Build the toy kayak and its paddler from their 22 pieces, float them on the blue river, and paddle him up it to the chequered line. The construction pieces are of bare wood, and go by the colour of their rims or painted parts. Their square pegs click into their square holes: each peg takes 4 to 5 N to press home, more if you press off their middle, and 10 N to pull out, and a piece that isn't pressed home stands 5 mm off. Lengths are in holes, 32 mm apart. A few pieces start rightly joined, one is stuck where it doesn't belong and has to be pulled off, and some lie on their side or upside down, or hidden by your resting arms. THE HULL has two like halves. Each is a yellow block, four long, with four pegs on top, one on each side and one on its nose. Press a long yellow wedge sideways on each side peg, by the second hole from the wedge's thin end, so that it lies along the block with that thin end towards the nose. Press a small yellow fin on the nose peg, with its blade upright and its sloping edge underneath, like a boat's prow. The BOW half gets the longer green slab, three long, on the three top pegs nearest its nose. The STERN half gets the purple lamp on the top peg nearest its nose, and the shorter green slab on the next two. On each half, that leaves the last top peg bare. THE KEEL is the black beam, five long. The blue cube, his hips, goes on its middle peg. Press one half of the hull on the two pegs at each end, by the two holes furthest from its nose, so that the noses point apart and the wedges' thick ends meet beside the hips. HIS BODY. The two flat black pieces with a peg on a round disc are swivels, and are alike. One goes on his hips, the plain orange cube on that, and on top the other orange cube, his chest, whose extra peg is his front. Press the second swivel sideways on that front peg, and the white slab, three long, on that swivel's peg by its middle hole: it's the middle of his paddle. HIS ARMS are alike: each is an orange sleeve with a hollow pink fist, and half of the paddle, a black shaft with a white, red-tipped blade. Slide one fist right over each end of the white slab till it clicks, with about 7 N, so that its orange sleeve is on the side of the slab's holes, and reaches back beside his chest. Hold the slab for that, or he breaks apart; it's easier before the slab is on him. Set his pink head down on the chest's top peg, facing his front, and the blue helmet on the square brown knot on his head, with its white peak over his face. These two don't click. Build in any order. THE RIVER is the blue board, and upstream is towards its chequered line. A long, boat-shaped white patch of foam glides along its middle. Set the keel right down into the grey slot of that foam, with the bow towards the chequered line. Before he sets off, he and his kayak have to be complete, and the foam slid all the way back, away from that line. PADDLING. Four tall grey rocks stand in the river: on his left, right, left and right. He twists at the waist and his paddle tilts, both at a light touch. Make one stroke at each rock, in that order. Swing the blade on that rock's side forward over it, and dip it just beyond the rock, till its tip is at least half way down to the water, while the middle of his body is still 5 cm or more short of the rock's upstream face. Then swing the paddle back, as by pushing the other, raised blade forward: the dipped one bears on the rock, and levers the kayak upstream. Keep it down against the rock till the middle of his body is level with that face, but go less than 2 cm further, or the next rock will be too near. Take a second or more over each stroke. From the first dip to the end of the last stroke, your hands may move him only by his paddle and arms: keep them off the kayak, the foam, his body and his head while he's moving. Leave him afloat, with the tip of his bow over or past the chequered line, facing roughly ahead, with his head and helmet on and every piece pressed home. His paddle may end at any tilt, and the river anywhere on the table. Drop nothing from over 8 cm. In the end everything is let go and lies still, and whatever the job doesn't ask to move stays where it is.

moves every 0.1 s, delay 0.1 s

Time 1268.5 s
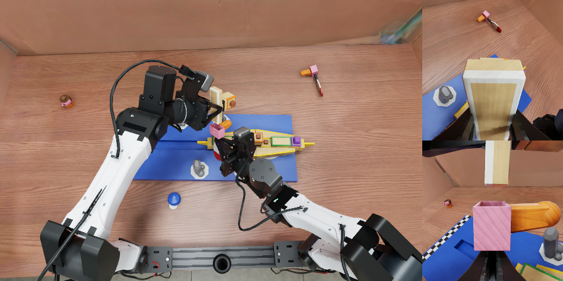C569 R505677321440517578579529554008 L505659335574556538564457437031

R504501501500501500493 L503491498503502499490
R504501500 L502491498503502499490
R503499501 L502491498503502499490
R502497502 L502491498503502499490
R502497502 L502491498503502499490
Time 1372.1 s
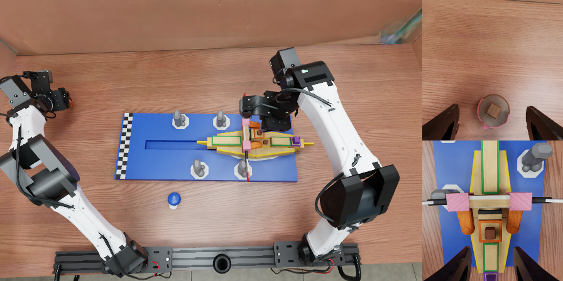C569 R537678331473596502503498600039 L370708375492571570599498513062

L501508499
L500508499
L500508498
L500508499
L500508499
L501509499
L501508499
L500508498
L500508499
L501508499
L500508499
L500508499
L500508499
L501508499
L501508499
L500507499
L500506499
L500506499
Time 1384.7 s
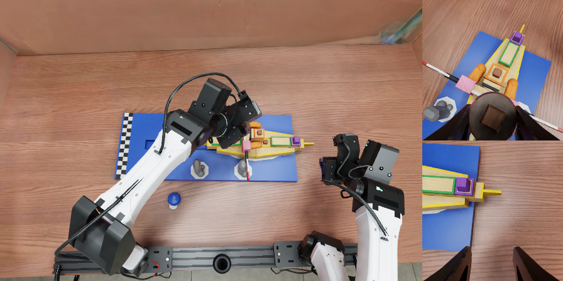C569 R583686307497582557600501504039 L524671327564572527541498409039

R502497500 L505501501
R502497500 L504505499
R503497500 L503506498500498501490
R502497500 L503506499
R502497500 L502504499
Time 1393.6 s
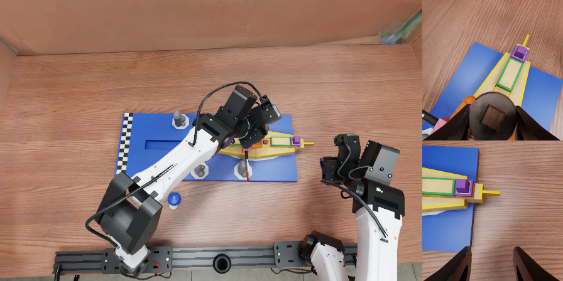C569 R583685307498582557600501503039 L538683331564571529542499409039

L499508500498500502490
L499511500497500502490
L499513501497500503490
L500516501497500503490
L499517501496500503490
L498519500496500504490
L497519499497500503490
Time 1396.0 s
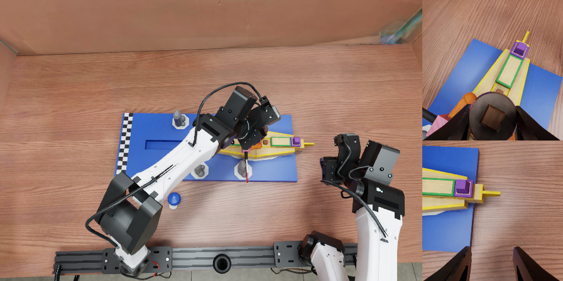C569 R583685307498582557600501503039 L538683331563572528542498409039

L501477509504500496490
L498477512504499497490
L498478511504499497490
L501482508503500497490
L501486506503500497490
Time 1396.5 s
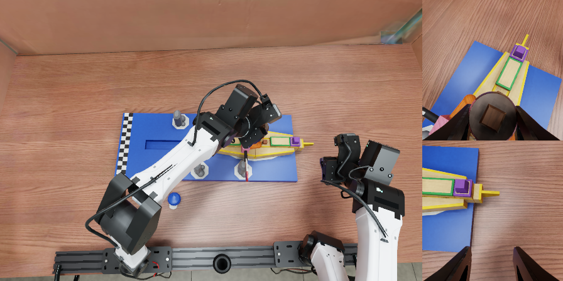C569 R583685307498582557600501503039 L538682331563572528542498409039

L502489505503500497490
L503491504502501498490
L503495502
L503498500
L502498501
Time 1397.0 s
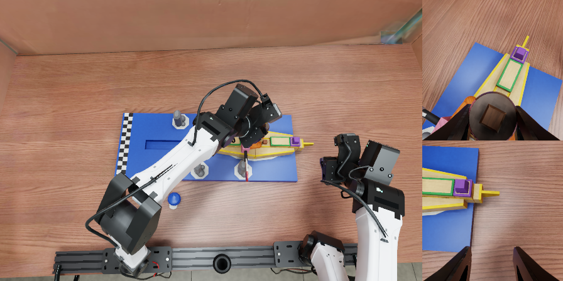C569 R583685307498582557600501503039 L538682331564572529542499409039

L501498501
L501496501
L501495501
L501496501
L501496501
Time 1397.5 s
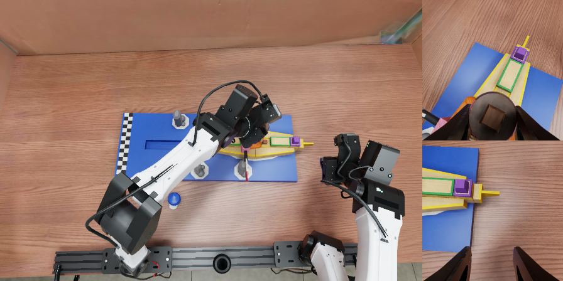C569 R583685307498582557600501503039 L538682331564571529542499409039

L501496501
L501496501
L501496501
L501496501
L501496501
L501496501
L501496501
L501496501
L501496501
L501496501
L501496501
L501496501
L501496501
L501496501
L501496501
L501497501
L501497500
L501498500
L500498500
L500498500
L496487500500500498490
L491477499501500496490
L494481499501501497490
L495486500
L498491500
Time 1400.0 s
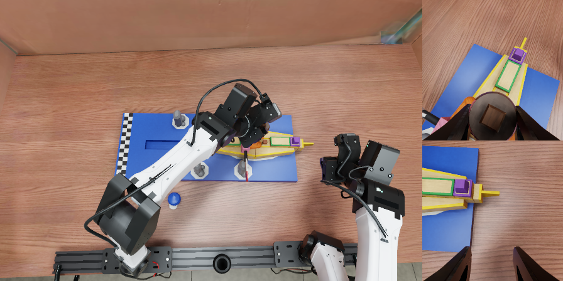C569 R583685307498582557600501503039 L538681331565571527541497409039

L499494500502500500490
L499497500
L500500499501501501490
L500502499
hold
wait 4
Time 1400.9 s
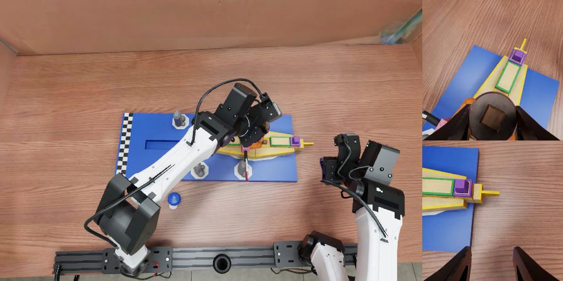C569 R583685307498582557600501503039 L538681331565570528541498409039

hold
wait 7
L499502500
L499503500
L499505500
L499506500499500501490
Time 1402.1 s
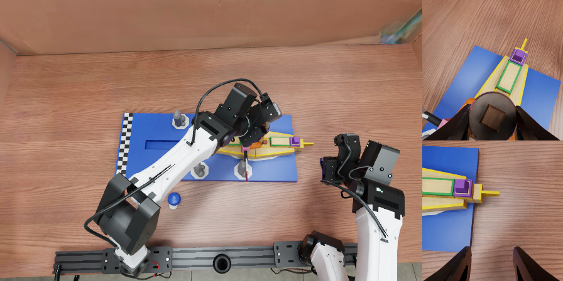C569 R583685307498582557600501503039 L538680332565570528541499409039

L499508499
L498509499498499502490
L499511499498499502490
L499512499498500503490
L499515499497500503490
L499516499497500503490
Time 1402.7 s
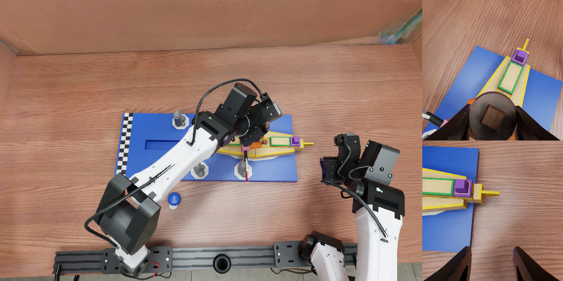C569 R583685307498582557600501503039 L538681332565571529541499409039

L499516499496500503490
L499516498496500503490
L499516498496500503490
L499518498496500503490
L499520498496500503490
L499522498495500504490
L497522497497500503490
L495521496498499502490
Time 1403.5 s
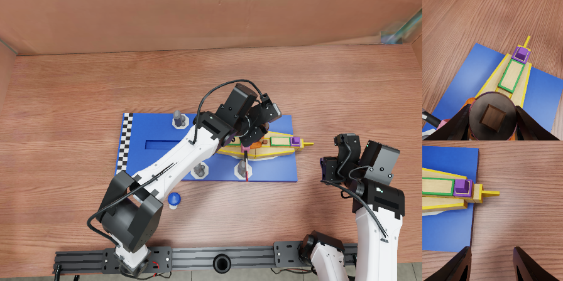C569 R583685307498582557600501503039 L539683332564571529541499409039

L496515496499500501490
L496509495498500502490
L496510495498500502490
L496510495498500502490
L496510495498500502490
L495510495497500502490
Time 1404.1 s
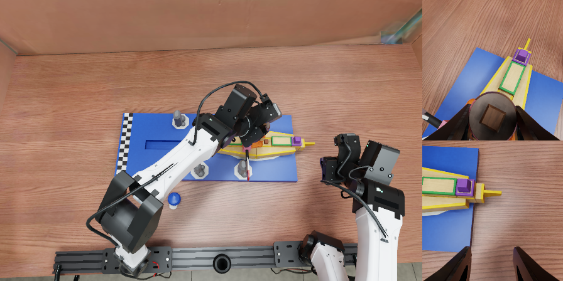C569 R583685307498582557600501503039 L539682333566569530541500409039

L495510495497500502490
L496510495498500502490
L496510494498500503490
L496510495498499503490
L495510495497499503490
L495510495497500502490
L496510495498500502490
L496510495497500503490
L495510495497500503490
L496510495498500502490
L497503496498500502490
L497497496
L498490497
L500483500500499500490
L503479502
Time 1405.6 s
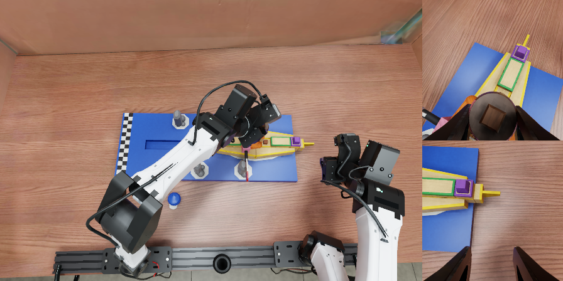C569 R583685307498582557600501503039 L538682332564572528541499409039

L504478503502500497490
L503485501
L502492500500500499490
L502496499
L501499499
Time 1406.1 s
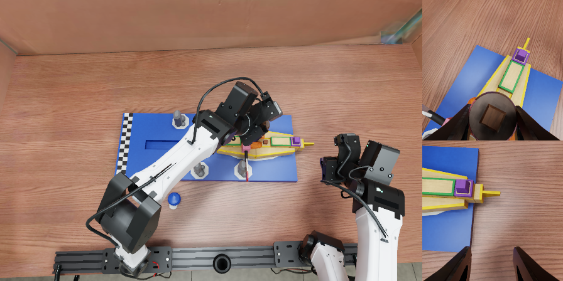C569 R583685307498582557600501503039 L538680332564571529542499409039

L501501499
L501503498
L500504497
L499504496
L500503497
L500503497
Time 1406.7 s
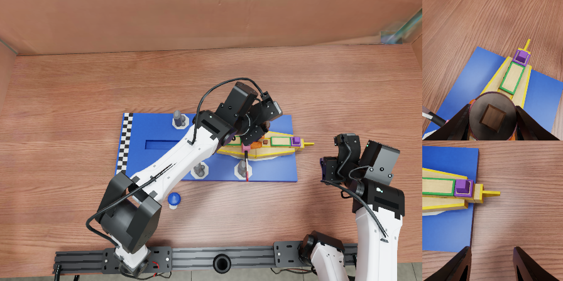C569 R583685307498582557600501503039 L539681333565570529542500409039

L500502497
L500502497
L500502497
L500502497
L500502497
L500502497
L500501498
hold
L501499498
hold
hold
L501499499
L501498499
L501498499
L501498499
L501498499
L501498499
L501498499
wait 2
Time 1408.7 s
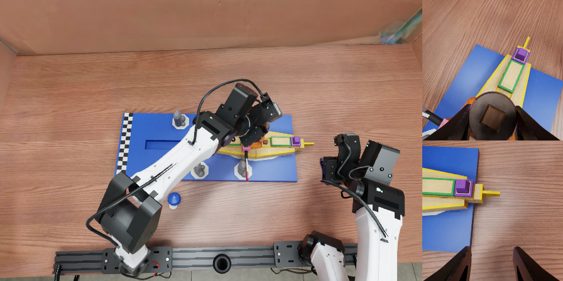C569 R583685307498582557600501503039 L539682332564571529542499409039

hold
L498488497
L496478495502500498490
L498481497
L500484499503500498490
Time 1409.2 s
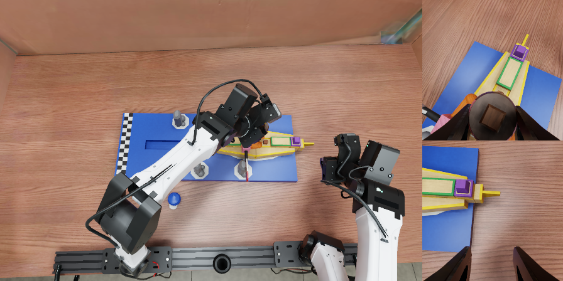C569 R583685307498582557600501503039 L538680331564571529542499409039

L501495500
L502502501500500500490
L501505502
L501508502499500501490
L501510502
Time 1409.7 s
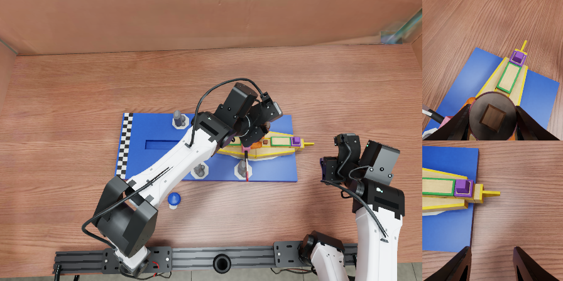C569 R583685307498582557600501503039 L538678331565570530542500409039

L501510501
L500510501
L500510501
L500510501
L500510501
L500510501
L500510501
L500508501
L500504501
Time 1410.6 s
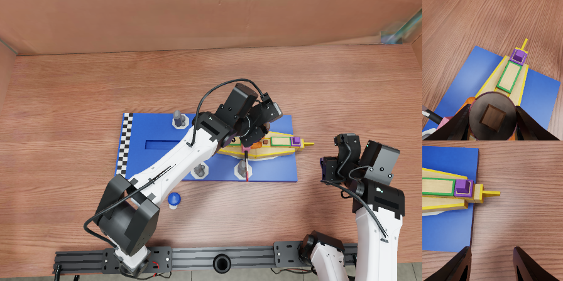C569 R583685307498582557600501503039 L538681331564571529542499409039

hold
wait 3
L500500501
L500501501
L500502501499500501490
L500504500
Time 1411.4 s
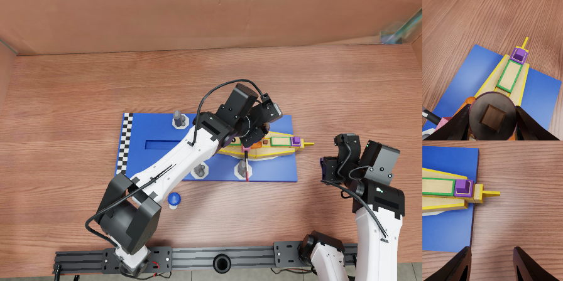C569 R583685307498582557600501503039 L539681331564571528542499409039

L500504501
L500503501
L500503501499500501490
L500505501
L500508501
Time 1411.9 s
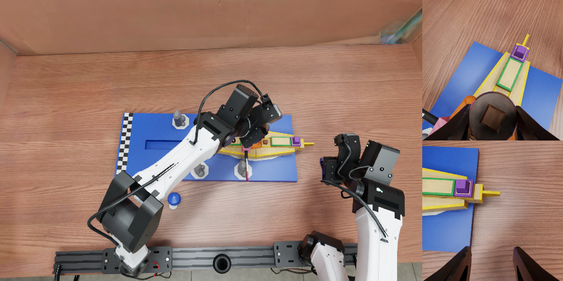C569 R583685307498582557600501503039 L539683331564572528542498409039

L500510501498500502490
L499512500498500502490
L499514501497500503490
L499516500497500503490
L499517501497500503490
L497517499498500502490
L496517498500500502490
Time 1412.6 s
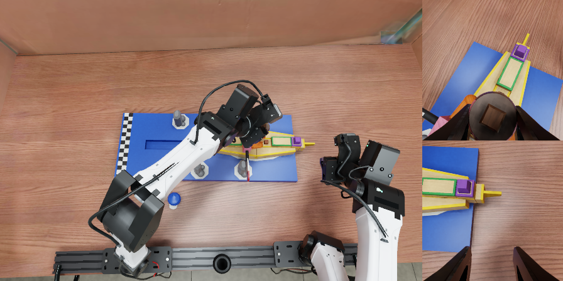C569 R583685307498582557600501503039 L539683332564571528542498409039

L496512498500500501490
L496505497500500501490
L499497500
L498497500
L499497500
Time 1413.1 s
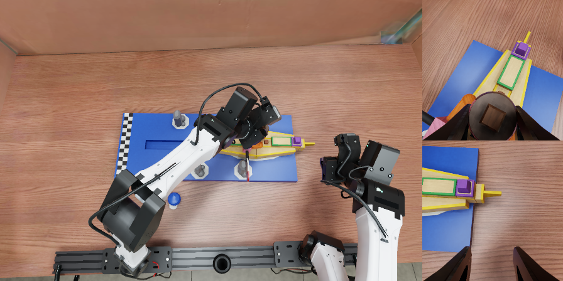C569 R583685307498582557600501503039 L539685331564571528542498409039

L499497500
L499497500
L499497500
L499497500
L498497500
L499497500
L499497500
L499498500
L499498500
L499498500
L498498500
L498498500
L498498499
L498498500
L499498500
L499498500
L499498500
L499498500
L499498500
L499498500
L499498500
L499498500
L499498500501500500527
L499497500501500500527
L500497500501500499517
L501495501
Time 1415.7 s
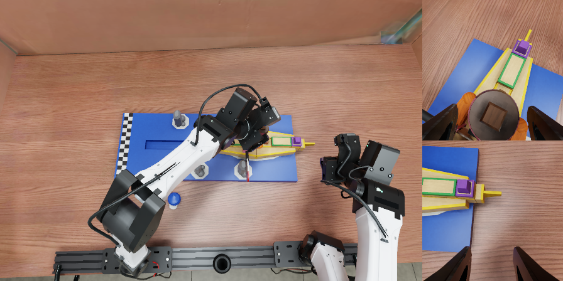C569 R583685307498582557600501503039 L538686331564572528542499409064

L500495500
L500494500
L502474501502501498500
L503453503504501496500
L502435503505499495500
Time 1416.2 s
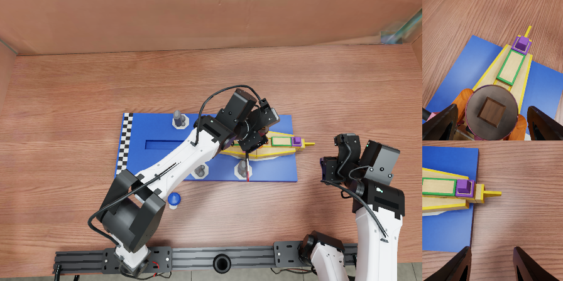C569 R583685307498582557600501503039 L537686330562574526542497409064

L501424503506498494500
L488444495503493497500
L477469488499488499500
L471489484495486502500
L467504481492484504500
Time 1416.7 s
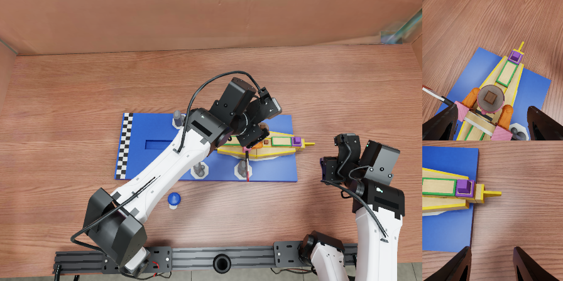C569 R583685307498582557600501503039 L531669325560573532549499413064

L466510481492482504500
L466511481492482504500
L466510481493482503500
L466511481493482503500
L466513481492481503500
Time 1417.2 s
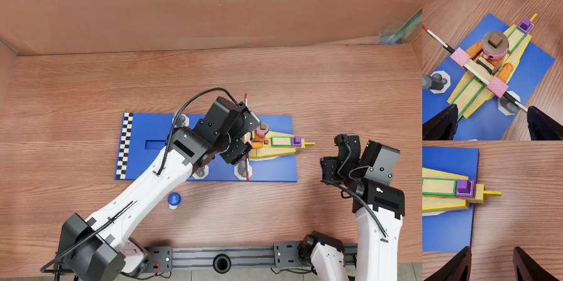C569 R583685307498582557600501503039 L518675317549580535563495423064

L466514481492481504500
L466515481493481504500
L466516481493481504500
L466516481493481504500
L466517481493481504500
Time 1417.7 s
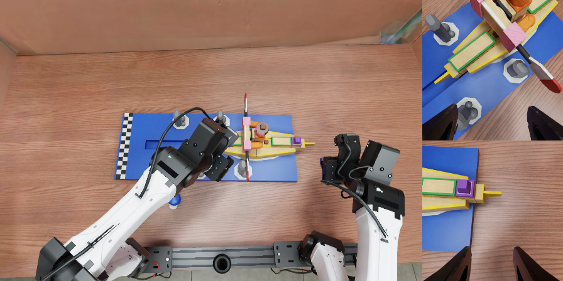C569 R583685307498582557600501503039 L503682307535587536578494438064

L466518482493481503500
L477512489495485502500
L477513489495486502500
L473516487495485503500
L466520482494483504500
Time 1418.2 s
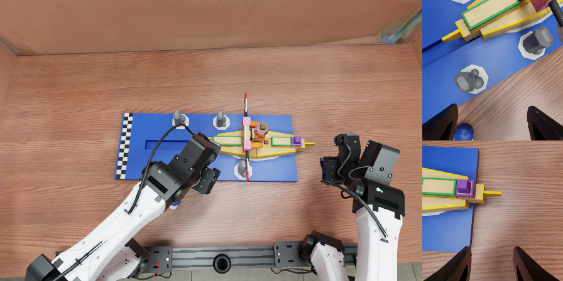C569 R583685307498582557600501503039 L493689299525591533587494451065

L474513489496485503500
L474514491495484503500
L471518489495483503500
L465523484493482504500
L474516489495485503500
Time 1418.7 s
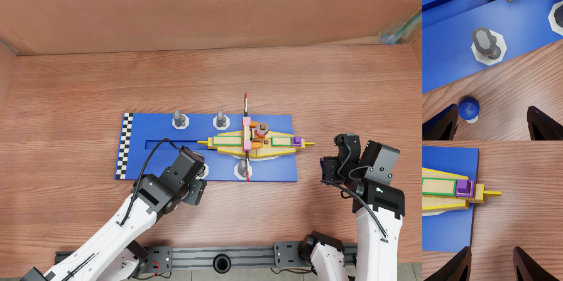C569 R583685307498582558600501503039 L482697292515594530594496465065

L475517490496485503500
L474520489496485504500
L471523487495484504500
L476518490496486503500
L482509497498488502500
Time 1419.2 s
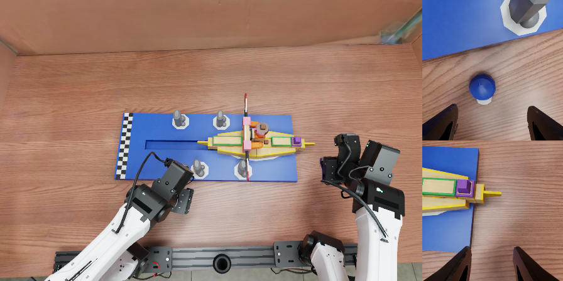C569 R583685307498582558600501503039 L473705286506597525598499479065

L487503502499490501500
L491506503500492501500
L494512501499494501500
L495514500499495501500
L496512499499496501500
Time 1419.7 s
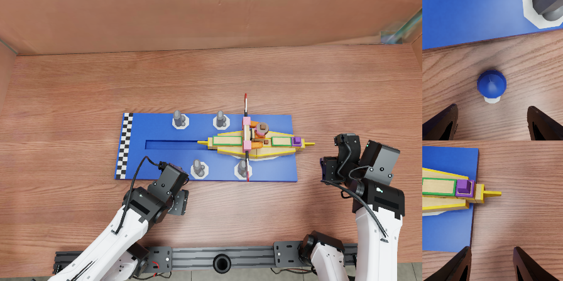C569 R583685307498582558600501503039 L471709285505597525599499484065

L496511499499496501500
L496511499499496501500
L497511499499496501500
L497510499498497502500
L497508500498497502500
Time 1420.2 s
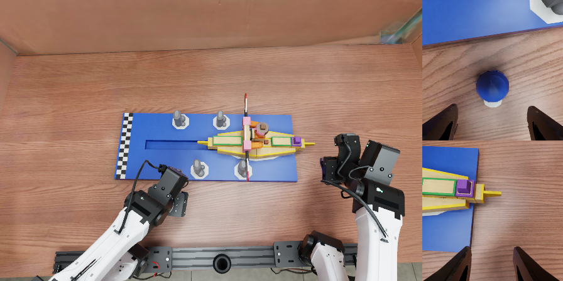C569 R583685307498582558600501503039 L470713285505597525599499484065

L497506500499497502500
L497504500499497501500
L497502501499497501500
L498501501499497501500
L499501501499497501500
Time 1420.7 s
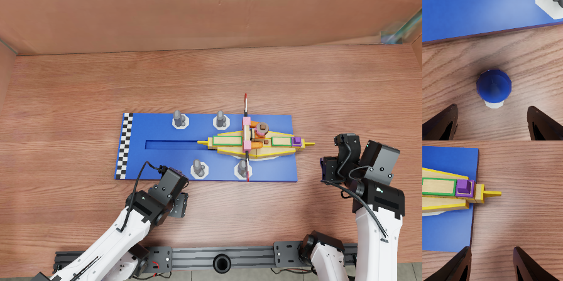C569 R583685307498582558600501503039 L470714284504597524599500484065

L499501501499497501500
L499501501499497501500
L498501502499497501500
L498501502499497501500
L499501502499497501500
hold
L499501501500497501500
L499500502500497500500
L499500502500497500500
L499500502500497501500
hold
L499500502500497500500
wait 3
L501509503
L502516505
L500521502498499502500
L498518499497499502500
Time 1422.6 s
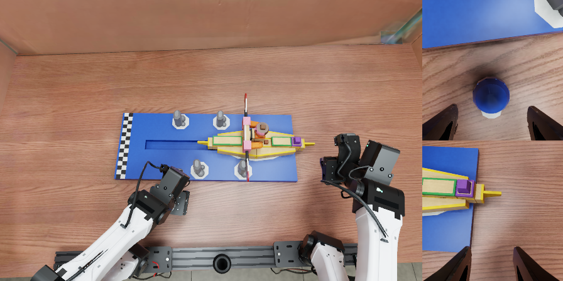C569 R583685307498582558600501503039 L471718286505596526599499486065

L498514499
L498512499
L499512499
L498512498
L498511498
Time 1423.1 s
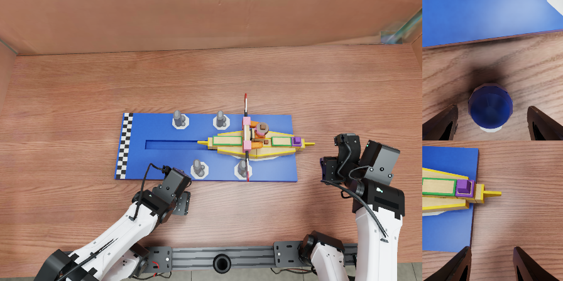C569 R583685307498582558600501503039 L471722287504597525599499486065

L498511498
L498509499
L498506498
L498503498
L499502499
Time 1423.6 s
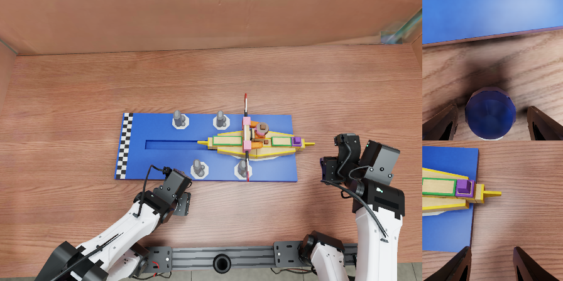C569 R583685307498582558600501503039 L471725286504597525599500486065

L499502499
L499502499
L498502499
L498502499
L498502499
L499502499
L499502499
L499502499
L499502499499500501463
L499502499499500501463
L499502499499499501482
L500502499499500500487
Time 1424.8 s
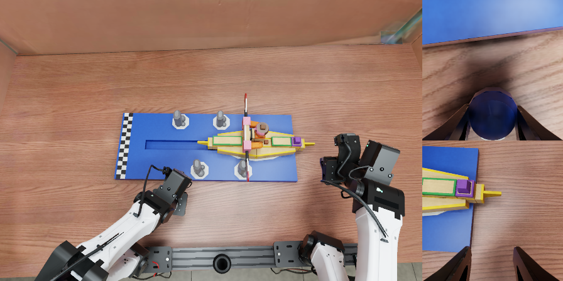C569 R583685307498582558600501503039 L471725286503597525599500486041

L499502499499499500487
L499502499499499500487
L500484498
L500466498
L515458498502504499490
L534457503506509495490
L541474494504512496490
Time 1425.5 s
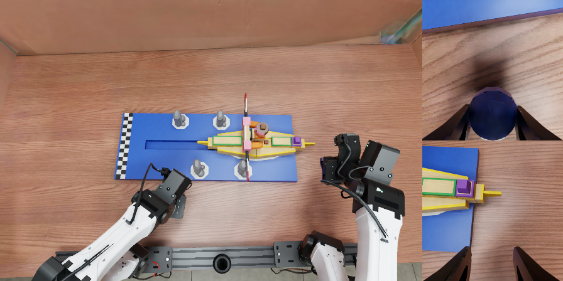C569 R583685307498582558600501503039 L474715282503598522597502478041

L541487489503512497490
L541494486502512498490
L541499486502511499490
L540500489502510499490
L535500491502508498490
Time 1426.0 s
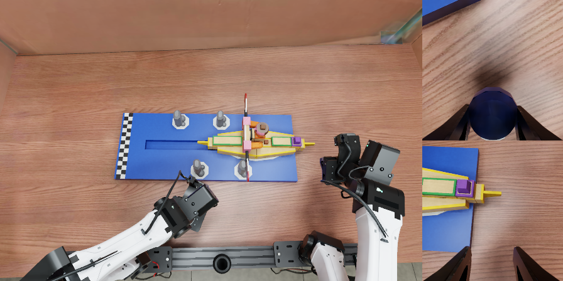C569 R583685307498582558600501503039 L489716274508597521591501458041

L526498496502505498490
L517502500502502498490
L512506503
L507509503
L501511501
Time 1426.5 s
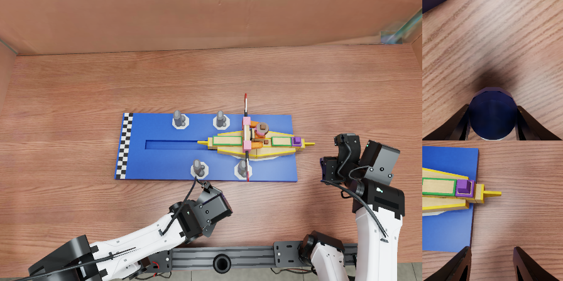C569 R583685307498582558600501503039 L495718274512597522589499454041

L498512499
L498510499
L499506500
L499503500
L500505500
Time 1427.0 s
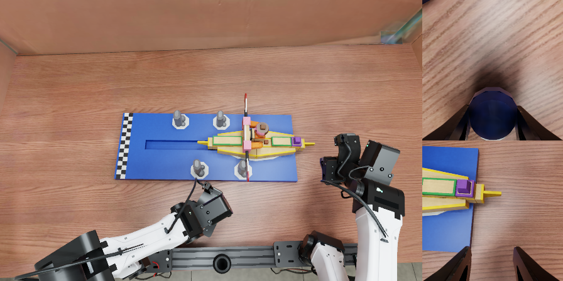C569 R583685307498582558600501503039 L495721274512597522589499454041

L500508500
L498510499
L498508499
L498504499
L499502500
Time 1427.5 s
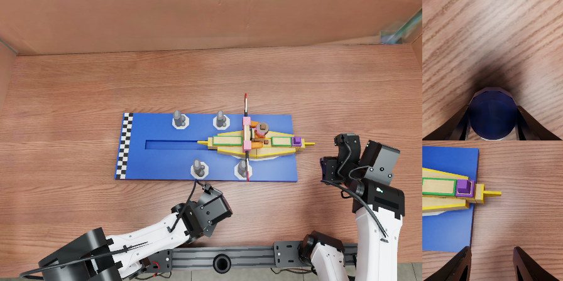C569 R583685307498582558600501503039 L495723274512597522589500455041

hold
hold
hold
hold
hold
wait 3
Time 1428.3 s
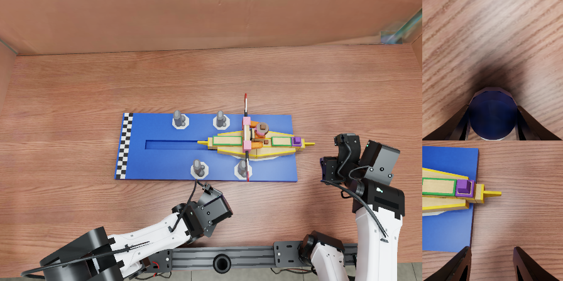C569 R583685307498582558600501503039 L494724274511597522589501455041

hold
R490489497500492499527 L500500500500500500527
R481477494500484499527 L501500500500500500527
R483474497502485498513 L500500500500500500517
R477466500505479498500
R471466496503476500500
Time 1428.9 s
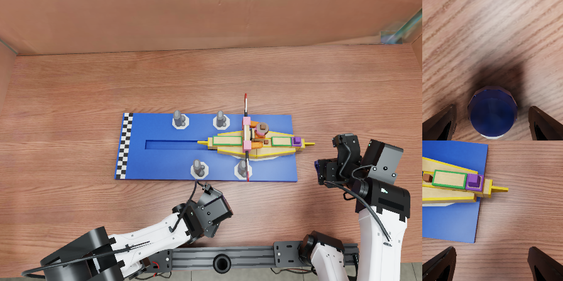C569 R579679303491584553599500516065 L494724274510597522589501455067

R476471499504479500500
R474474500505477500500
R469477495502475500500
R466477495503473500500 L505485502501500498500
R467479496504473500500 L508471504502500496500
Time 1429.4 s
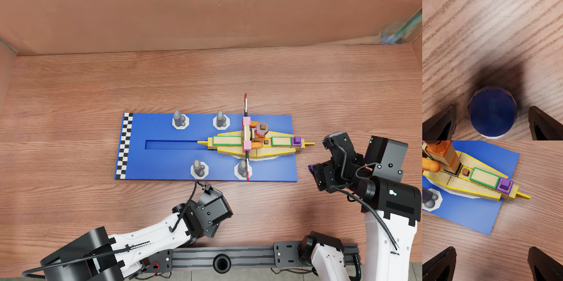C569 R570671301480584551592498539065 L494724274510597522589501455067

R473485496503477501500 L513465507503500494500
R473487496502477501500 L508459512505498492500
R471487495502476501500 L494459513505496495500
R474488495502479501500 L490465512504496496500
R476489495502481502500 L485470518506495495500
